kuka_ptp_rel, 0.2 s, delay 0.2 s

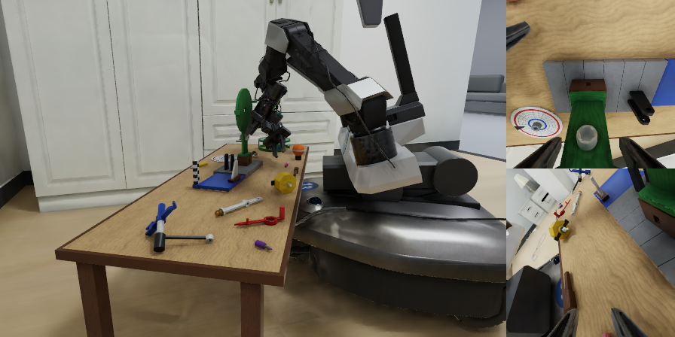R joints 16 126 -47 -4 47 -45, 235 -124 358, -25 75 -61, 75 -25 -61, 31. L joints -61 136 -101 22 40 138, 331 -58 436, 53 -4 -85, 9 100 1, 53. Camera 76 1048 600, 21 -95 -25, -98 -21 0

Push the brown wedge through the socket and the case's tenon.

R: PTP_REL {A1 2.08, A2 -1.23, A3 3.34, A4 -4.41, A5 -3.46, A6 -0.69}
R: GRIP(26.0)
L: PTP_REL {A1 0.40, A2 -5.35, A3 7.01, A4 -2.30, A5 -0.25, A6 0.73}
L: GRIP(52.7)
